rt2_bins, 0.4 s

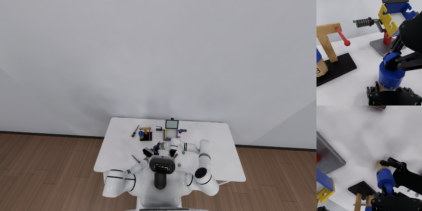R 334 32 112, 28 44 -85, -84 55 0, 12. L 327 34 26, 67 -40 -63, -53 -85 -3, 42. Camera -102 11 1281, 63 -1 -78, -1 -100 0

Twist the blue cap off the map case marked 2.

0 129 128 128 128 128 167 255 127 128 128 128 129 128 255
